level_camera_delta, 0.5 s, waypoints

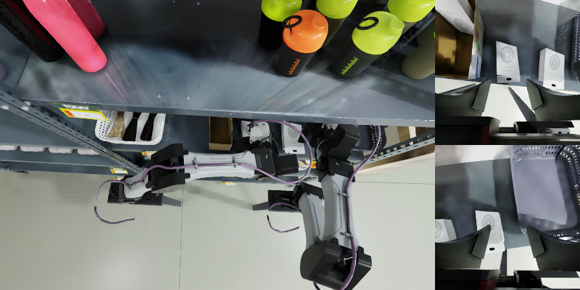R 369 734 294, 16 55 82, 98 -2 -18, 86. L 139 741 244, 2 59 81, 99 -12 7, 87. Camera 831, 0 95 31, 100 0 0

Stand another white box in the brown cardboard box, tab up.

R492497500502494501501 L504519527505496503500
